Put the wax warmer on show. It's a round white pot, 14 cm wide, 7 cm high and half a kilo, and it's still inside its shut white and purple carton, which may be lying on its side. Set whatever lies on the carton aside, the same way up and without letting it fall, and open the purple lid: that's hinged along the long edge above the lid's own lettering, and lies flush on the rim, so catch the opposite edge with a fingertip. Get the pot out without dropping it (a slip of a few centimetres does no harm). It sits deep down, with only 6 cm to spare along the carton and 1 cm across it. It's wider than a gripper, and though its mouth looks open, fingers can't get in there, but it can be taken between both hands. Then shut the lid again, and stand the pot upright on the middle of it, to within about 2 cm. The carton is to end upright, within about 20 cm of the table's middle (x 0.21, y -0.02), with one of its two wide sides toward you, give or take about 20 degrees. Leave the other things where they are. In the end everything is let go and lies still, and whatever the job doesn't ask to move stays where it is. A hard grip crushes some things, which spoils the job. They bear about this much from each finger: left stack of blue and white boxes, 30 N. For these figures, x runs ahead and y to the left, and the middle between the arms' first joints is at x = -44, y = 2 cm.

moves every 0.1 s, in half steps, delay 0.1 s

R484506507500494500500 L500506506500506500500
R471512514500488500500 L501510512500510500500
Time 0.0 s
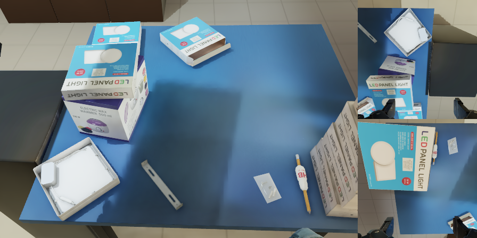C551 R591574341502588548400500505087 L410577349502589545400501503088

R430530535498472498500 L502526530498524502490
R395546553496458496500 L503540544498538502490
R358562572496444496500 L502554560496552504481
R333574583496434494500 L503564572496562504481
R315580588494428494500 L503572580496568504481
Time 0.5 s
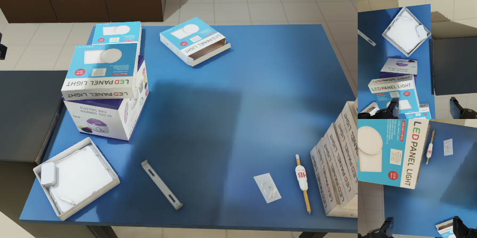C551 R580578347495588547401501489087 L410581353508589544401501517078

R306584593494426494500 L504576584496572504482
R300586593494424494500 L502578586496574504482
R298588594494424494500 L502576586496574504483
R298588594496422494500 L502576586498574504482
R298586596496422494500 L502576586498574504483
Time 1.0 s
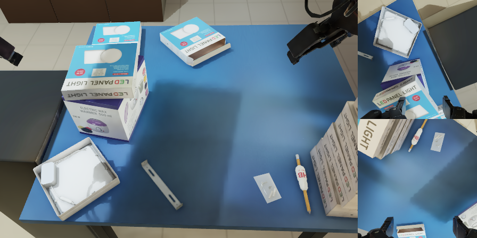C551 R552591361481590539412502452087 L411592365521591536414499551055

R298586596496422494500 L502576588498574504481
R298586596496422494500 L502576588496576504482
R298586596496422494500 L502576588496576506481
R298586596496422494500 L502578586496576506482
R298586596494422494500 L502578586496576504481
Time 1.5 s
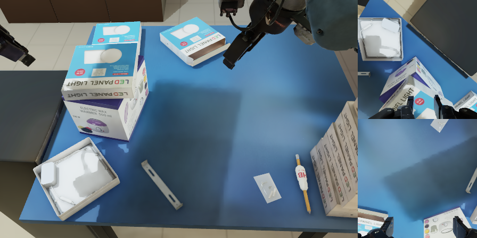C551 R522603376470592527438503421087 L411603378530592524440498580033

R298588596494422494500 L502578586496574504482
R304586591494424494500 L501574582496570504483
R311584587494426494500 L501570576496566504484
R333574575496434496500 L502560566496558504488
R354564566496442496500 L502552556496550502489
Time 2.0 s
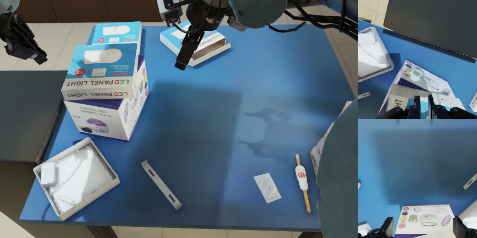C551 R493616390466593511474502404087 L411614391534593510474499597011

R385550552498456496500 L501540544498538502494
R412540540498466498500 L500530534498530502494
R438528528498476498500 L500522524500520500500
R455520521498482498500 L501516518500514500500
R467516514498488500500 L501512514500512500500
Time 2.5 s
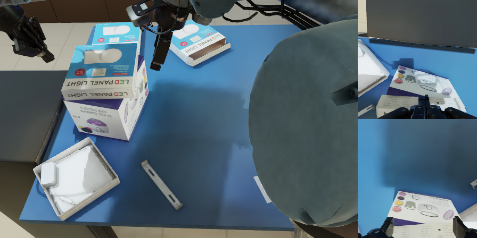C551 R477623398466594502496500400087 L412620397534594502494500600002

R473512512500490500500 L501510512500510500500
R480508507500492500500 L501508508500506500500
R486506505 L500504506
R492504503 L500504504
R494502502
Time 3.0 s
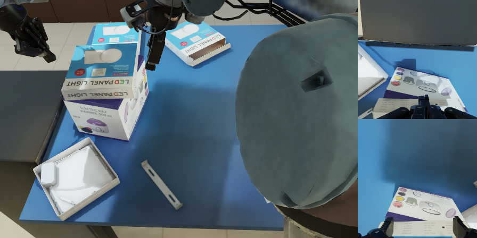C551 R473624399466594500501500400087 L412622399534594501498500600002

hold
hold
hold
hold
hold
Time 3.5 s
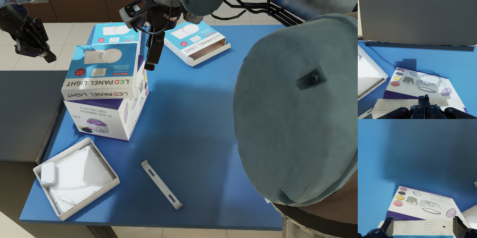C551 R472625400466594499502500400087 L412622399535594501498500600002

hold
R496512498 L504510498
R492524497 L508524495
R482546495 L515546491
R476566494 L523566486
R466560494 L531560488
R460550495 L537550490
R462534497 L536532492
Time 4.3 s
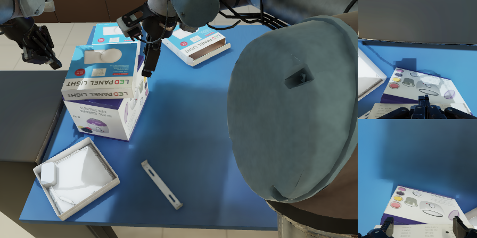C551 R469631399466594499502500400087 L414628398535594501498499600002

R468520496 L534520494
R476512498 L526512496
R482504499 L518506497
R490502501 L512502497
R492500501 L508500497
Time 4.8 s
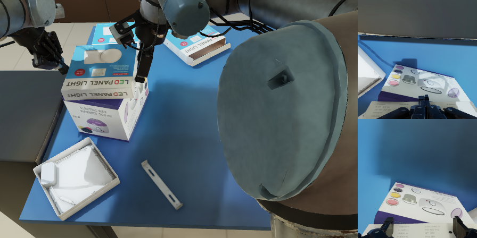C551 R465634399466594499502500400088 L418631397534594501498500600002

R492498501 L508500497
R494498498 L508500497
R494498498 L508500497
R494498498 L508500497
R494498498 L508500497
R494498498 L508500497
R496498498 L508500497
L506500496
R496484498 L506486496
R496470498 L506472496
R496462498 L506462496
R496454500 L506454498
R496458500 L506460500
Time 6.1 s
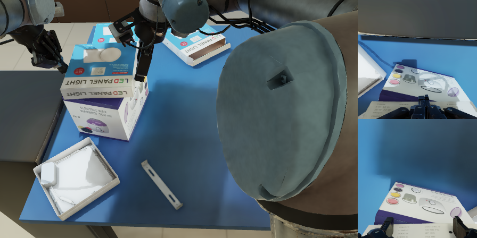C551 R465633399466594499502499400088 L418629397534594501498500600002

R496466500 L506470500
R496474500 L506480498
R496482500 L506486498
R496486500 L506492498
R496490500 L506494498
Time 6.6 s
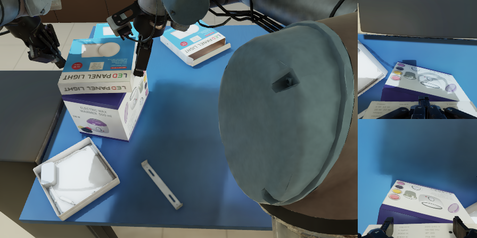C551 R465629399466594499502499400088 L418626397534594501498500600002

R496492500 L506494498
R496492500 L506496498
R496492500 L506496498
R496492500 L506496498
R514492505 L520496505
R531492510 L537496510
R578490525 L582494523
R619492536 L623496536
R660492550 L666496549
